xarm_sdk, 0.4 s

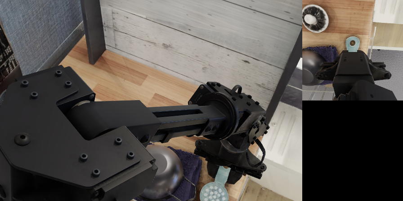R 293 -117 26, 1 0 -100, 7 -100 0, 18. Camera 15 -142 572, 51 28 -82, 48 -88 0
arm.set_servo_cartesian([293.4, -116.8, 25.7, 179.8, -0.5, 4.2])
arm.set_gripper_position(289)

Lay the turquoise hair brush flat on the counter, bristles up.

arm.set_servo_cartesian([294.9, -119.4, 21.3, 179.8, -0.6, 3.7])
arm.set_gripper_position(179)
